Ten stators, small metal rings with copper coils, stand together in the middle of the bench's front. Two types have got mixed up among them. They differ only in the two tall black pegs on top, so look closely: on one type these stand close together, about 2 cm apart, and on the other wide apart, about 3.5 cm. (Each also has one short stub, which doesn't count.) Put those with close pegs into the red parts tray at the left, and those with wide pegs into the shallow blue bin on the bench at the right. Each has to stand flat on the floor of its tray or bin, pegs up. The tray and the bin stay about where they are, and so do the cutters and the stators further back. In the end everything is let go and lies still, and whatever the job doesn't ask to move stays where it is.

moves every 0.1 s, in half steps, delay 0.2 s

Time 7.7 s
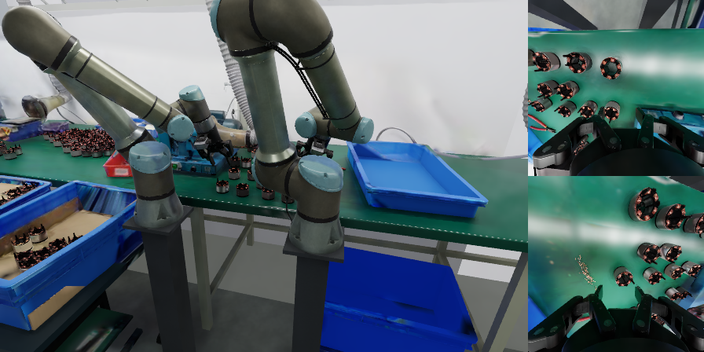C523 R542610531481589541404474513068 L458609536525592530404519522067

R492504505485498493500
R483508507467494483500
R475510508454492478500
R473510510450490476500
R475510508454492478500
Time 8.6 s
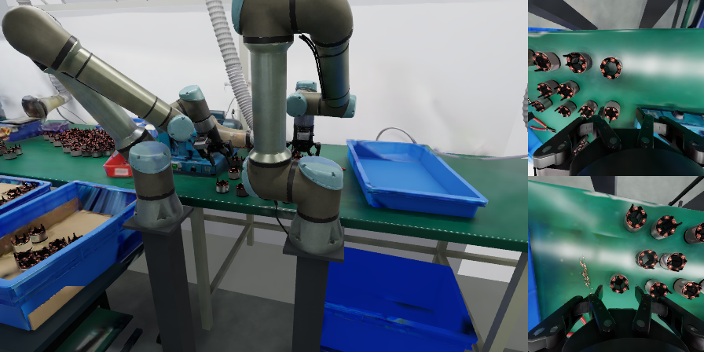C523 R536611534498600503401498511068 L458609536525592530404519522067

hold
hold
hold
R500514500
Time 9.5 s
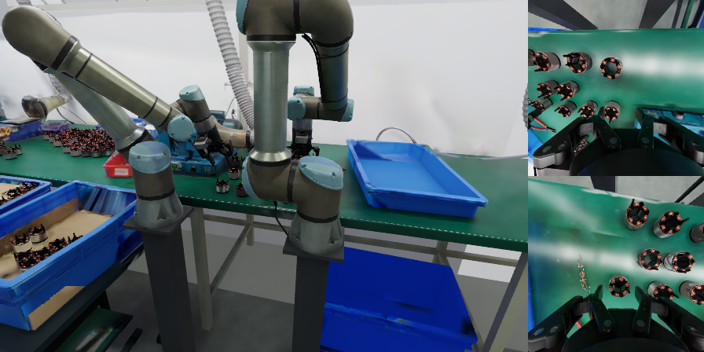C523 R536618534500600500401500511068 L458609536525592530404519522067

R500516498500500500483
R500508498500500500483
R500500500500500500470
R500498500500500500485
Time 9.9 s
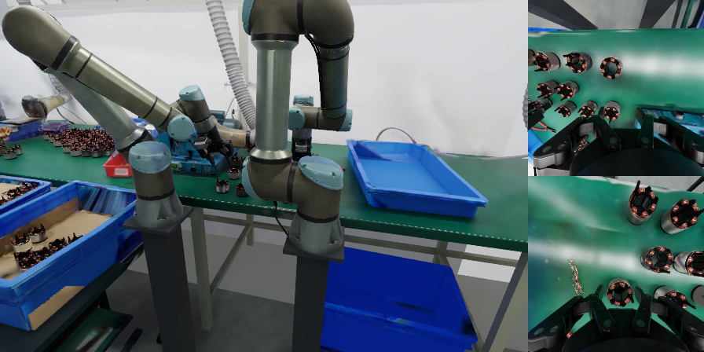C523 R536624534500600500401500511060 L458609536525592530404519522067

R500482498500500500487
R500466500500500500489
R500438502500500498489
R500420502500500500489
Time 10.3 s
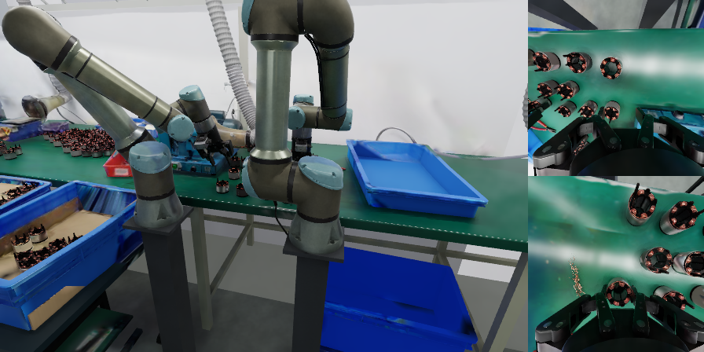C523 R536623534499600500401499511049 L458609536525592530404519522067

R500428500
R502452500
R500480500
R500490502
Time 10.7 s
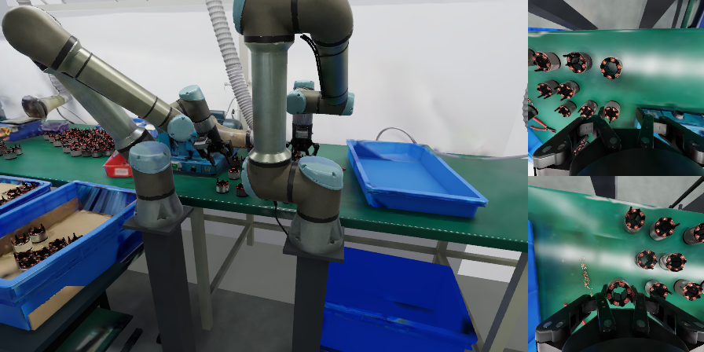C523 R536611534500600500401500511049 L458609536525592530404519522067

hold
hold
R516496497
R530492494
R571482482
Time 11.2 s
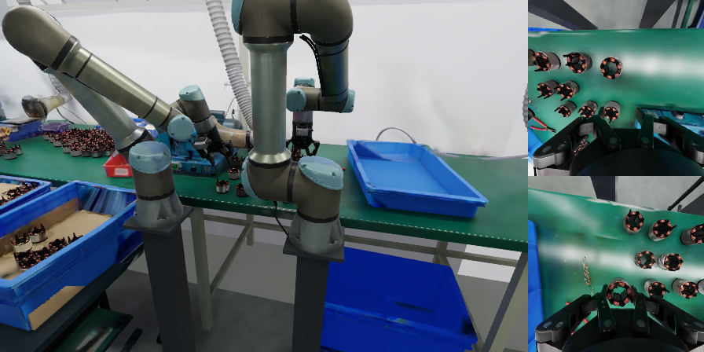C523 R536609534500600500401500511049 L458609536525592530404519522067

R598474474
R628468468 L514500495500504500500
R634466467 L525502492500510502500
R640468467 L553502486500520506500
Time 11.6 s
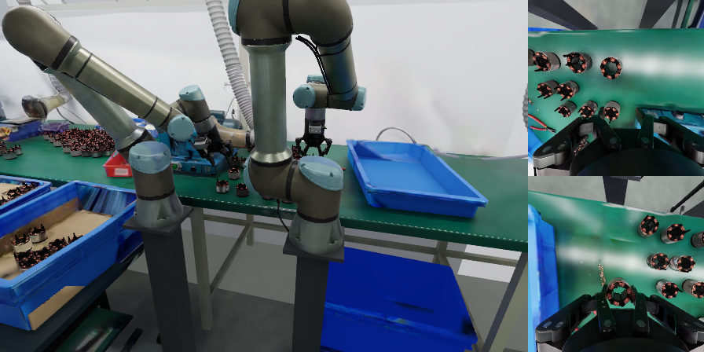C523 R549605531500600500401500511049 L458609536525592530404519522067

R642470467 L569504483501528508500
R642478465 L592504475501536510500
R644482465 L600506472499540512500
R642492465 L612506469499544514500
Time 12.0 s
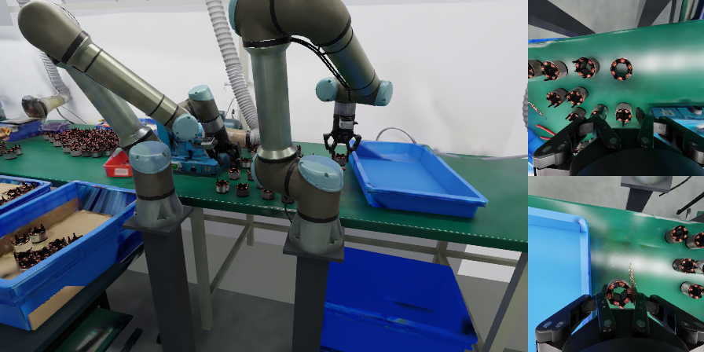C523 R575600525500600500401500511049 L468609533526593526408515535067

R644496467 L614506469499546514500
R636518467 L614508469499546514500
R628536468 L614506469499546514500
R585576479 L604508470499542514500
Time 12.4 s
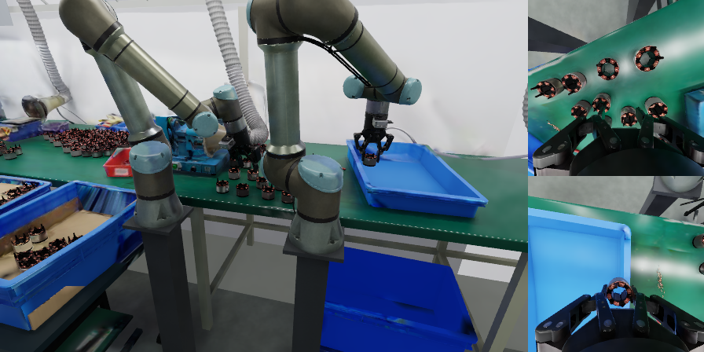C523 R602598518500600500401500511049 L488610528524595519420508559067

R547600488 L596506472501538512500
R510602497 L576506478501532510500
R504584498 L567504481501528508500
R498556500 L547504486498520506500
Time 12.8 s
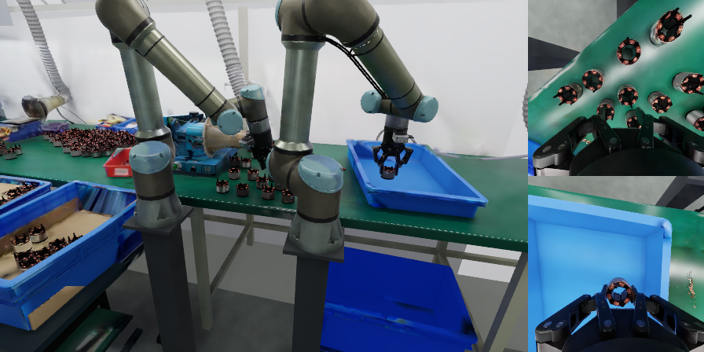C523 R616612515500600500401500511049 L507611523520597513438502578067

R498542500 L535502489500514506500
R498520500 L516502495500506504500
R500512500 L506500498
hold
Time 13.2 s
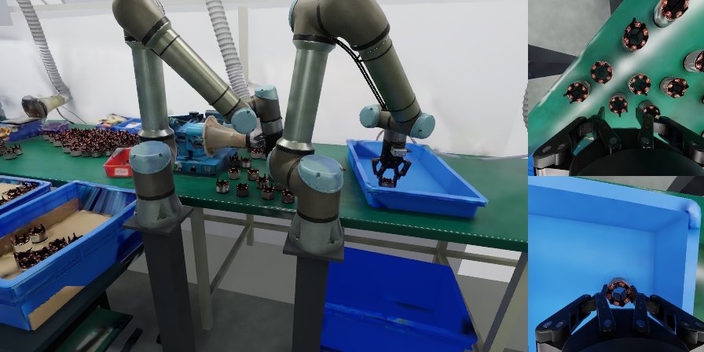C523 R616622515500600500401500511049 L516612520518598511448500585067

hold
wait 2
R498502500500500500514 L500512500
R498500498500500500514 L498524500
R500500498500500500514 L498546502
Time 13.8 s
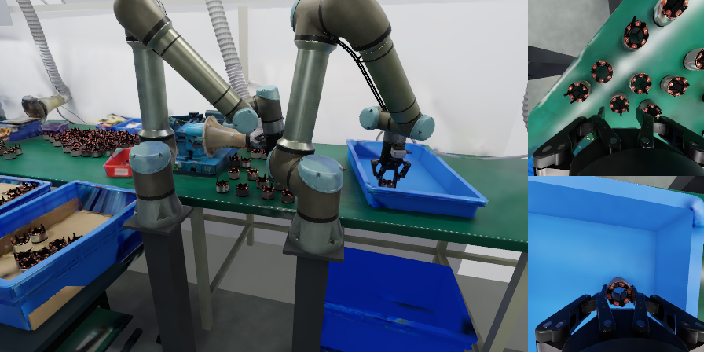C523 R616622515500600500401500511049 L516612520517598511448500585067

R500498500500500500505 L496558502
R500492500 L498550502
R500488500 L498534500
R500474500 L498516500500500500484
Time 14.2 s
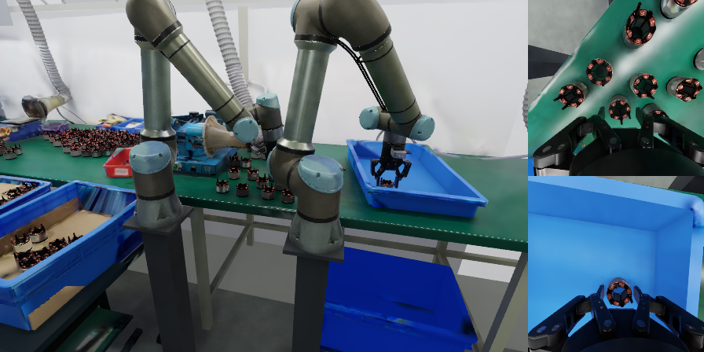C523 R616623515499600500401499511063 L516620521518598511448500585067

R502462500 L498508498500500500484
R502444502 L498500498500500500470
R502436502 L498498500500500500485
R500438500 L498482500500500500487
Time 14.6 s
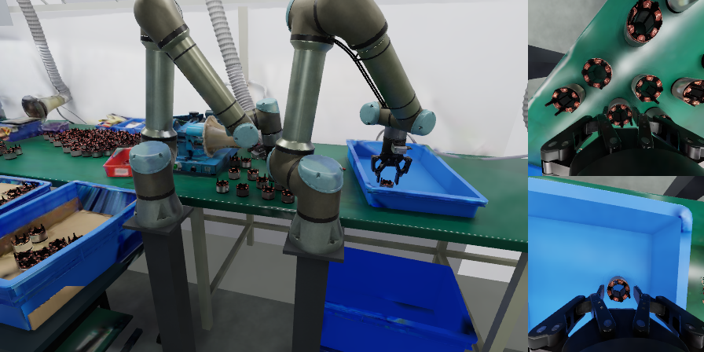C523 R616618515499600500401499511063 L516623521518598511448500585051

R500444500 L498468500500500500488
R500454500 L502438500500500500488
R502460500 L502422500500500500488
R500474500 L502428500
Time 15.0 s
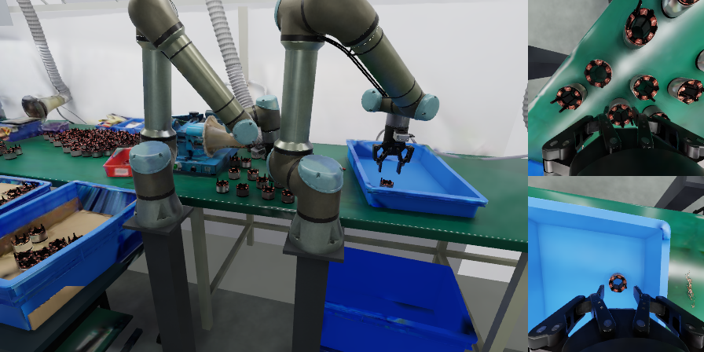C523 R616607515499600500401499511062 L516619521517598511448500585049

R500482500 L500452500
R500492500 L500480500
R502496500 L502490500
hold
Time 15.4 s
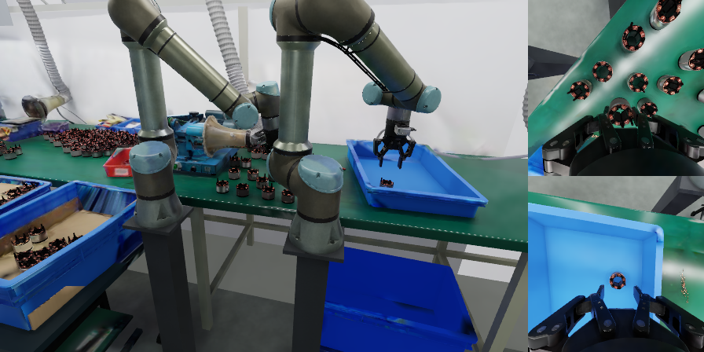C523 R616603515499600500401499511062 L516608521517598511448500585049

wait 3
L484498503500498500490
L466498505500496500490
L423498514500488500490
L393498518500482500490
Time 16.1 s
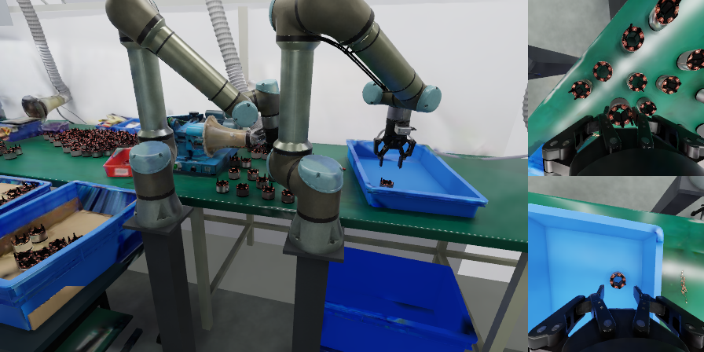C523 R616602515499600500401499511062 L515607521517598511447500585049

R482500501 L364494527500476500490
R466500501 L358494525500476500490
R420500500 L352494528500476500490
R388500499 L352496526500476500490
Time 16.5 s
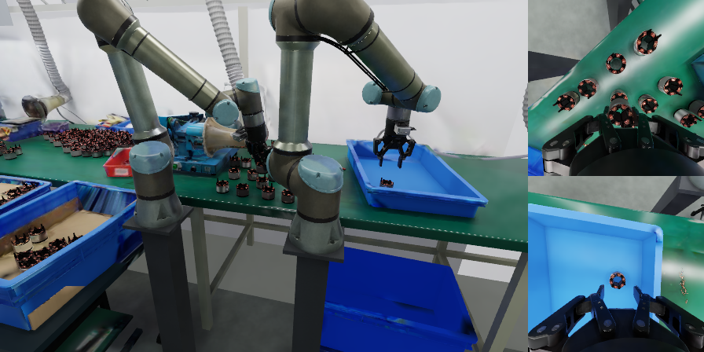C523 R615602515500600500401499511062 L495606524516598513438500578049

R356500499500500500504 L352494528500476500490
R350502500 L352494526500476500490
R345504498500500500505 L352494528500476500490
R345506498 L352494528500474500490
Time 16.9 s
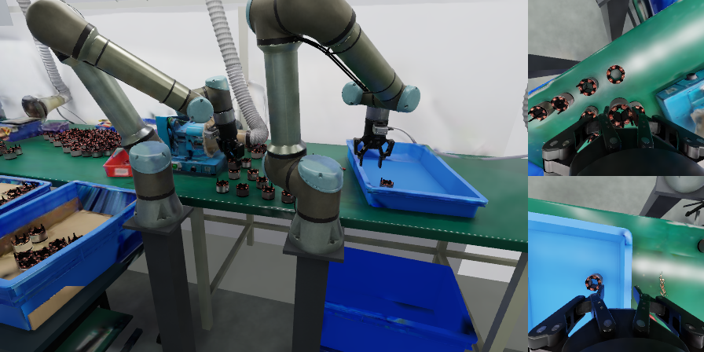C523 R594602515500600500401500511064 L468605530514598515426500568049

R345508498 L352492530500474500490
R347510498 L354492530500476500490
R347512498 L354490532500476500490
R347514496 L354490532500476500490
